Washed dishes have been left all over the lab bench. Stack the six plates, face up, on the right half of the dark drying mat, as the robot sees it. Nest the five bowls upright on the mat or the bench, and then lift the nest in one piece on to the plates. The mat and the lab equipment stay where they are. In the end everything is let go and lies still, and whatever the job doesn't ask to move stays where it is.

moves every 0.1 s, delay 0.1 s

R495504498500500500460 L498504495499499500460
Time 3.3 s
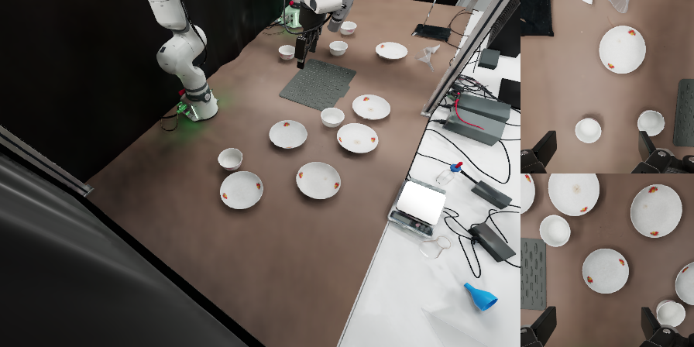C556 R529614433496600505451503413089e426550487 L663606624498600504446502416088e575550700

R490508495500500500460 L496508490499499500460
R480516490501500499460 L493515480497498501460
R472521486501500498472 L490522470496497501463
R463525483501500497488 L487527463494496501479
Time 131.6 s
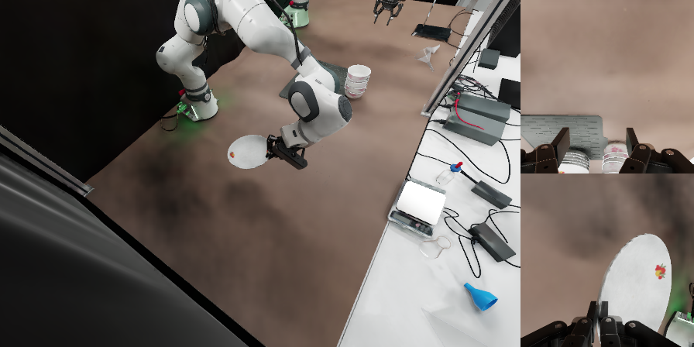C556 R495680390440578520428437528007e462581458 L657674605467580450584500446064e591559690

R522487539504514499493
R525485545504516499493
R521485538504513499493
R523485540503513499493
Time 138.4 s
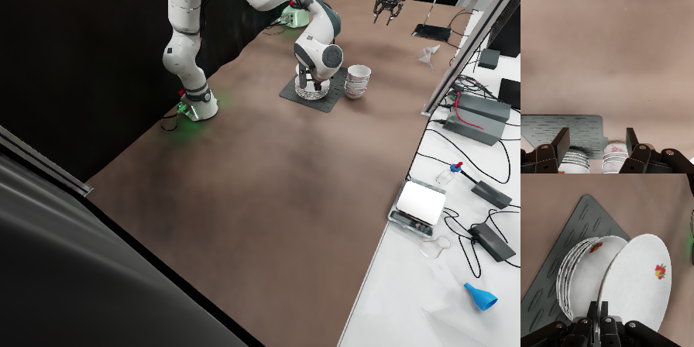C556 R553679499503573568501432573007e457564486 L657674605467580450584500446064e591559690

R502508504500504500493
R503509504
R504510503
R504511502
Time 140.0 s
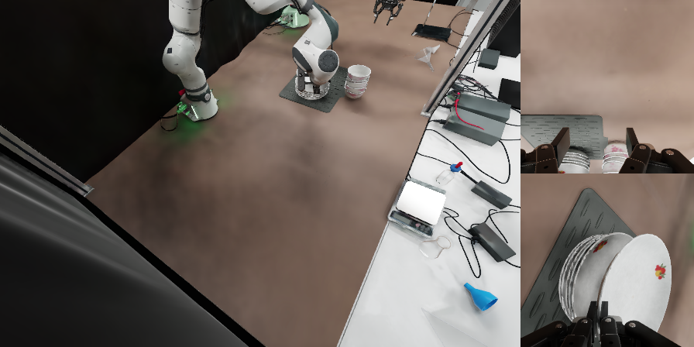C556 R553684500505573568504432573007e458565486 L657674605467580450584500446064e591559690

R501498499
hold
R501498501
R501499501
hold
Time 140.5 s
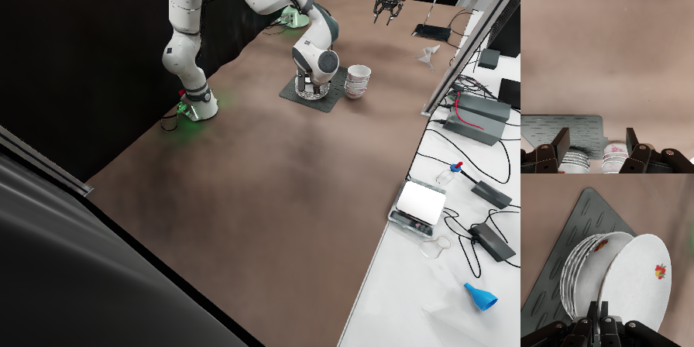C556 R553684500506573568504432573007e458565486 L657674605467580450584500446064e591559690

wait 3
R497506503 L497502494
R496512507 L495504488
R496520506 L489508476
R496526505 L485511466
R497526502 L484516457
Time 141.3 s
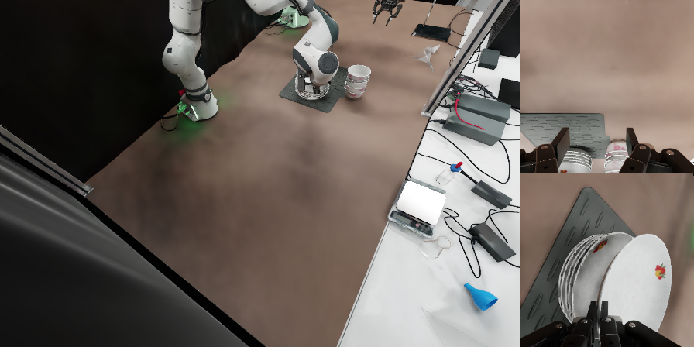C556 R553686501505572569504431572007e459566486 L654674603466580450583500444064e590559689

R498523501 L483520450501497500500
R499517500 L485522450501496500500
R499511500 L487522447500495501500
R500507500 L489521445499495501500
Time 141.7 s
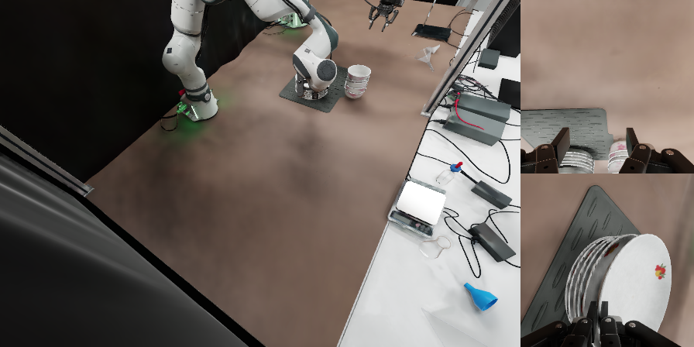C556 R552692502504572569504431572007e462568485 L647677593466581452581500442064e590560686

R500505500 L490520443499495502500
R500505500 L494518451499495502500
R500505499 L493518450499495502500
R500505499 L492519448499495501500
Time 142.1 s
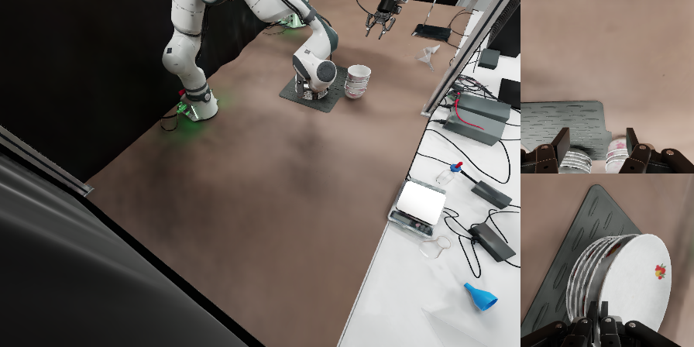C556 R552693502505572569504431572007e462568485 L641681582466581452581500442064e590563681

R500505499 L490520444499495501500
R500505499 L492518451499495502500
R500505499 L491519449499495502500
R500505499 L491520448499494502500
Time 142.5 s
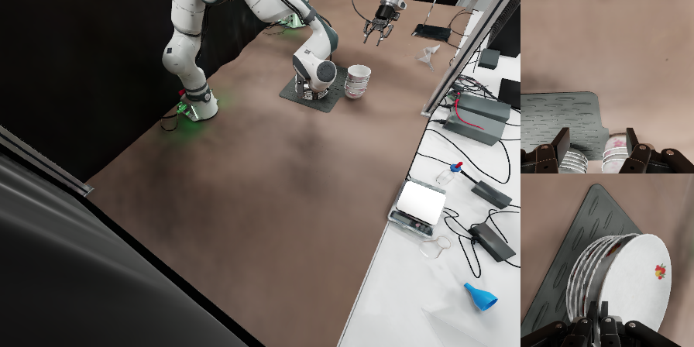C556 R553693502505572569504431572007e462568485 L637684571466581452581500441064e591566675

R499505499 L489522444499494502500
R498504499 L491520451499494502500
R497502499499500500514 L489522450499495502500
R497501499499500500514 L489523449499495502500
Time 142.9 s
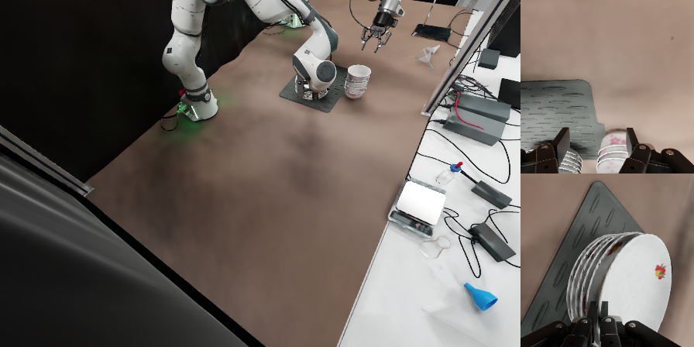C556 R553694502505573569504431572007e462569486 L632687561466581452581500442064e592571670

R497499499500500500514 L487525445499495502500
R496500497499499500505 L490523452499495501500
R495497494 L489526451499495501500
R496492491 L488528451499495501500
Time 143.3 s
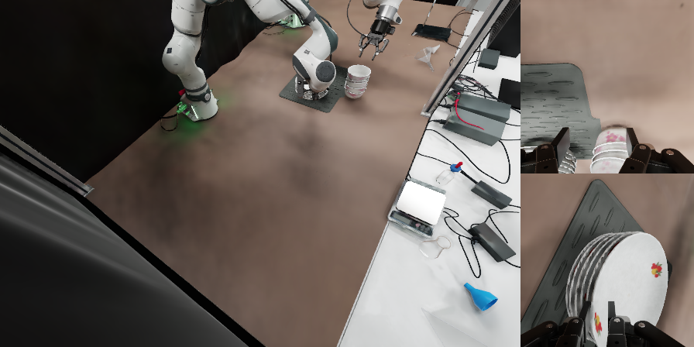C556 R553694502506572569503431572021e462568485 L628691550466581452581500442064e592576664

R495490489 L489528454499495502500
R496480482 L488531455499495501500
R496470477 L489534457500495501500
R502460474498495497500 L491532463500495501500
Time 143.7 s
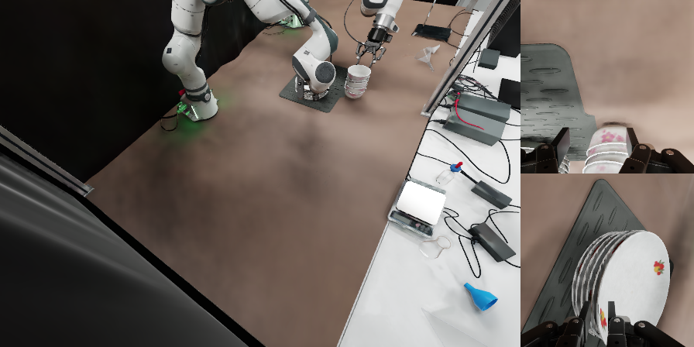C556 R554693499508572568504431572021e462568485 L623696541466580451582499442064e592582658

R505455473495490493500 L493530468500496501500
R514459478492486489540 L498523476500496501500
R521465485491483486540 L501517482500496501500
R526475490490482485540 L502512486500495501500
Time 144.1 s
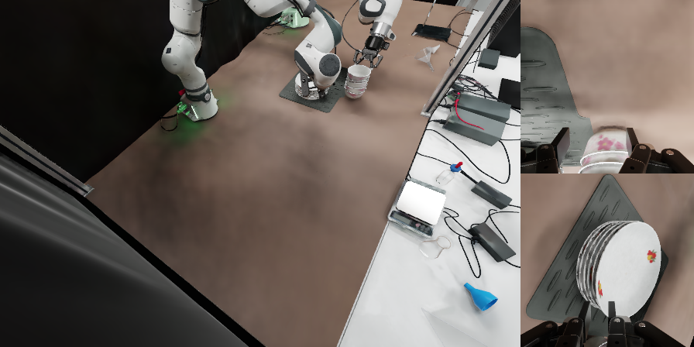C556 R559682492511574567492434575028e459566484 L620702535466580451582500442064e592588654

R530484492489481484531 L502510488500495501500
R532493492488481484518 L501510489500496501500
R536500491488481484506 L500510490500497501500
R537509490488481484500 L500509491
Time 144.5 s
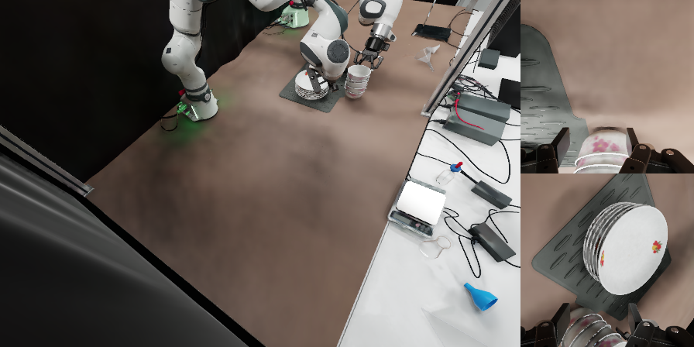C556 R568675490516576563468444576065e459566484 L621703534467580451583500444064e592589653

R538514490488481484500 L500505494
R536522490487482484500 L500501497
R534526491487482483500 L501498500
R530531492487482483500 L501496501
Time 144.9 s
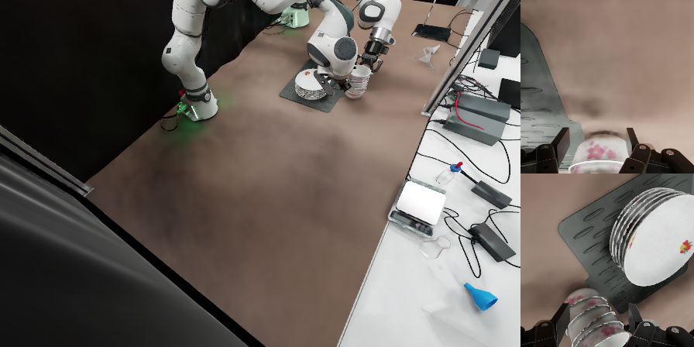C556 R579678489521579558446460574065e464570484 L621706532467580450584500445064e592592651

R527533493488482483500 L500497502
R525536496489482483500 L500498503
R525537499490482482500 L500498504
R524535503492484483500 L499498504
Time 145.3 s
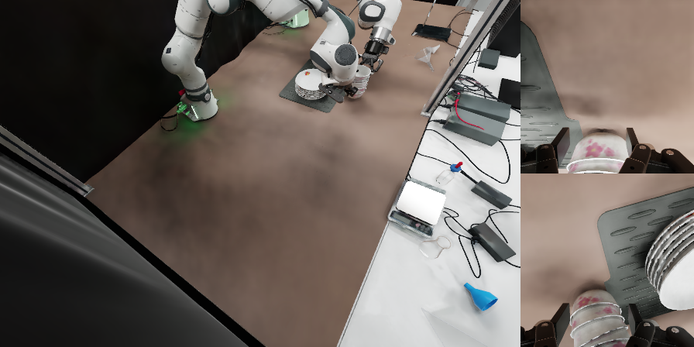C556 R586689487526581553428480567065e469576483 L621705531467580450584500446064e592592651

R523531506494487485500 L499498503
R519522506496490489500 L498498503
R517516508497493493500 L498498503
R515511508498496495500 L498498503
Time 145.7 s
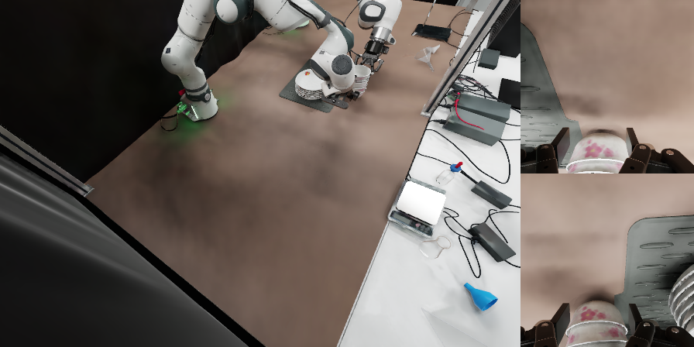C556 R590699489531581551418495557065e473581483 L621705531467580450584500446064e592592651

R514508508499497496500 L498498503
R512508507500498497500 L498498503
R511507507 L498499503
R511507506 L498499503
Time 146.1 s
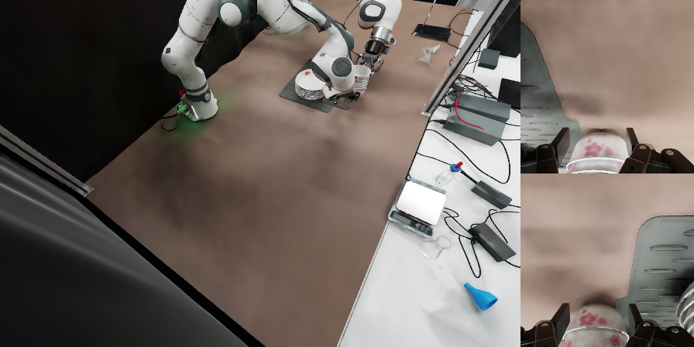C556 R592702491532580550417498555065e475584483 L621705531467580450584500446064e592592652

R511507506 L498500503
R511507507 L499500502
R510506506
R509503505
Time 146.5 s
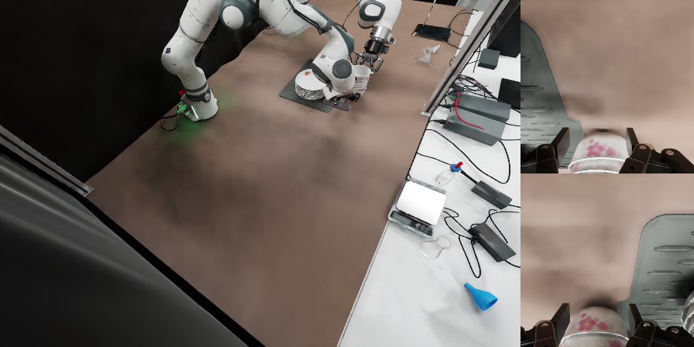C556 R593704492532580551417498555065e476586483 L621705532467580450584500446064e592592652

R508501504
R507499503
R507499503
R506499503
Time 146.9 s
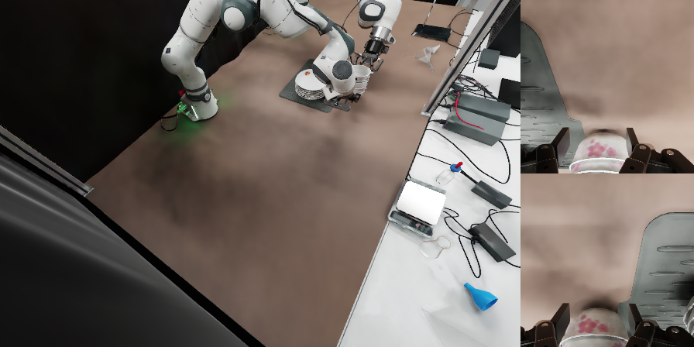C556 R594705492532580551417499555065e477587483 L621705532467580450584500445064e592591652

R505500503
R504501502
R502501501
hold
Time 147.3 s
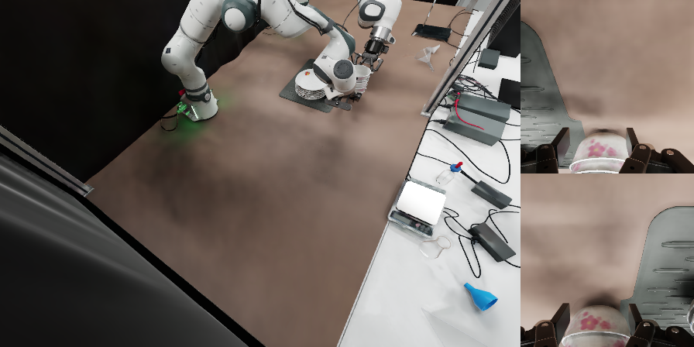C556 R595705493533580551416499555065e477587483 L621705532467580450584500445064e592591652

hold
hold
hold
hold
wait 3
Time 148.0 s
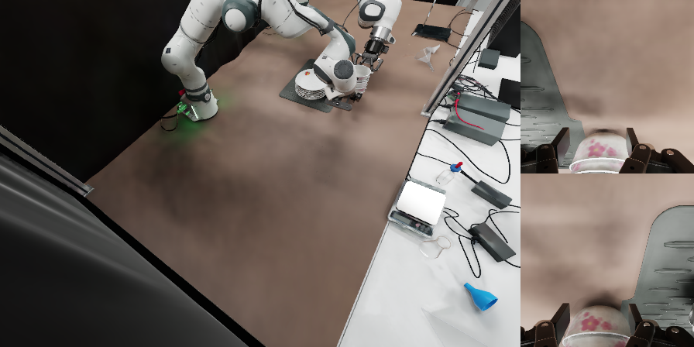C556 R596705493533580551416499555065e478588483 L621705532467580450584500445064e592591652

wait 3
R502504503 L499505494
R506509505 L497510488
R509515509 L494516483
R512521512 L492522479
R513523513 L491527477
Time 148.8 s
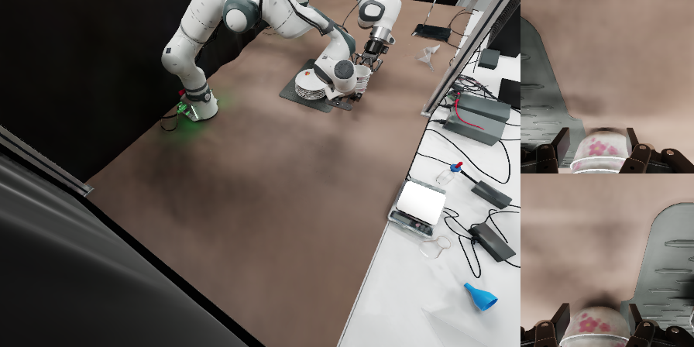C556 R596706495532580551416499554065e479589484 L619705531466580450583500444064e591592651

R514523512 L493529477
R515517511 L495524477
R515510511 L496517477500497499500
R515504511 L497512478500496499500
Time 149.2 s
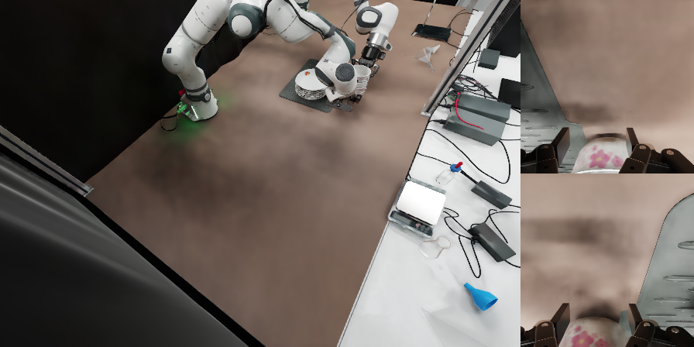C556 R598712499531580551415499553065e481593485 L616710527465580451582501443064e591597648

R514501510 L497509479501496499500
R513501510 L498509481501496499500
R512502509 L499510482501496499500
R512503509 L499511482501497498500
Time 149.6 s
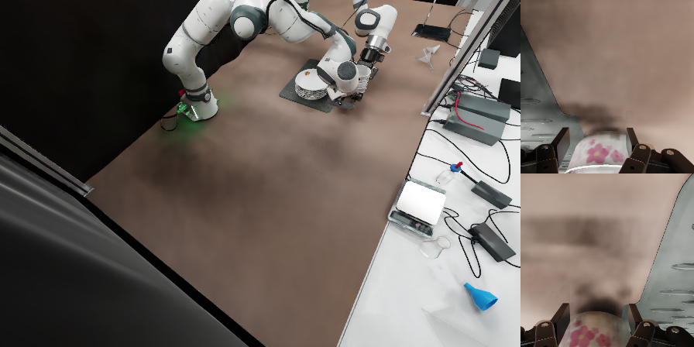C556 R601712502532580552415500553065e482595486 L613710523465579450582501443064e590600647

R512504509 L499512482501497498500
R512504510 L499512482502497498500
R512503512 L496511481502497498500
R512502514 L494510480502498499500
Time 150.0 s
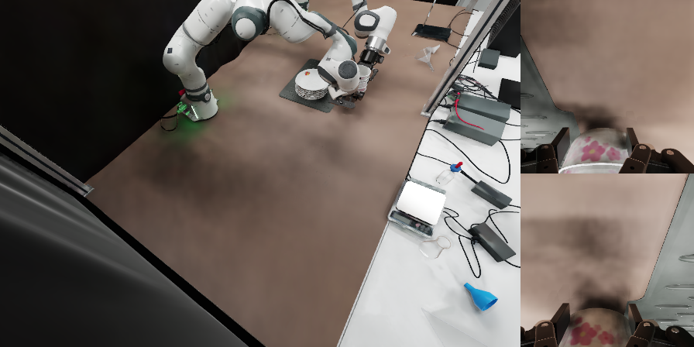C556 R603712504532580551416500554065e483597487 L613711521465579449583501444064e589602646

R512502516 L492509480
R512501517 L490509480
R513500519 L488508480
R513500520 L487508479
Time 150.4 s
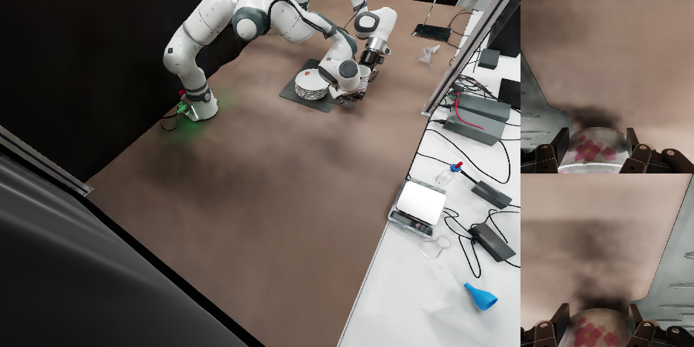C556 R604713504533580550416500554066e484597488 L613711519466580450583500445065e588604645

R513500520 L486508479
R512500521 L486508480
R512500521 L485508480
R511500521 L485508481
